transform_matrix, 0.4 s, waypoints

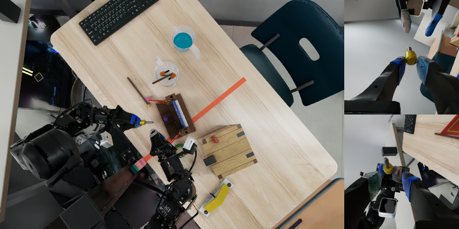R 207 52 275, 16 92 -35, 9 -37 -93, 25. L 190 107 263, 64 -70 33, -2 -44 -90, 15. Camera 251 21 1074, 4 5 -100, 78 -62 0
right matrix: 0.983 0.088 0.164 0.207 -0.121 -0.368 0.922 0.052 0.142 -0.926 -0.351 0.275; gripper: 0.025
left matrix: -0.770 -0.025 0.637 0.190 -0.563 -0.443 -0.698 0.107 0.300 -0.896 0.327 0.263; gripper: 0.015

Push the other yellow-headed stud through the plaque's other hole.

right matrix: 0.948 0.215 0.235 0.192 -0.110 -0.472 0.875 0.011 0.299 -0.855 -0.424 0.244; gripper: 0.026
left matrix: -0.747 -0.021 0.664 0.195 -0.596 -0.422 -0.684 0.107 0.294 -0.906 0.303 0.249; gripper: 0.000
